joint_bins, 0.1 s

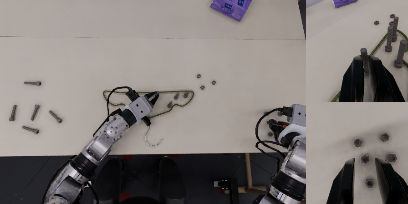R joints -26 -45 -18 15 3 70 39, 325 -364 44, 58 -3 -82, -7 -100 -1, 25. L joints -17 19 -28 3 -7 12 -12, 352 15 46, 76 -60 -26, -65 -74 -19, 8. Camera 151 24 719, 26 -1 -97, 15 -99 5

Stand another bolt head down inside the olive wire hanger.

128 128 128 128 128 128 128 77 128 127 128 131 128 126 128 0
